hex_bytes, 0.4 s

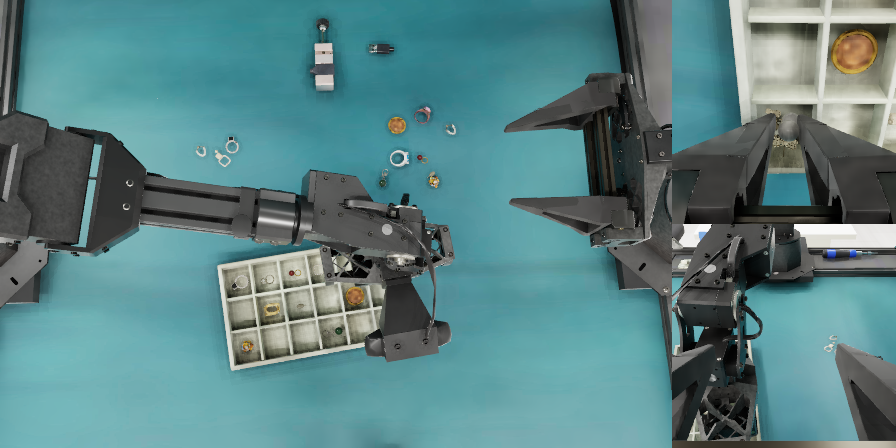R 169 521 161, -100 9 -1, -1 0 100, 64. L 55 761 101, -3 100 0, -98 -3 -17, 11. Camera 794, 0 98 20, 100 0 0

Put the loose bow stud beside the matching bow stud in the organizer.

80080080080080080000080280480E800800800EEC
